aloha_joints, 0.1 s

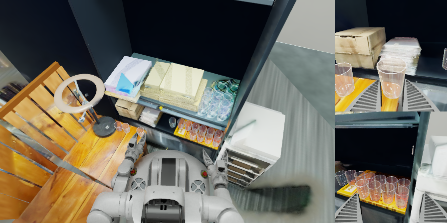R joints -143 5 9 -166 4 -25 7, 358 -268 169, 93 -2 -36, -2 -100 2, 118. L joints 104 8 0 -135 -6 34 -3, 515 201 54, 92 -12 -38, -13 -99 0, 44. Camera -125 -29 1279, 56 4 -82, 5 -100 -1
[1.810, 0.138, -0.002, -2.363, -0.101, 0.586, -0.044, 0.36, -2.489, 0.087, 0.157, -2.904, 0.062, -0.433, 0.114, 0.99]

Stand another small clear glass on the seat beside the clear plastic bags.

[1.780, 0.070, -0.005, -2.301, -0.078, 0.552, 0.041, 0.33, -2.489, 0.087, 0.157, -2.904, 0.062, -0.433, 0.114, 0.99]
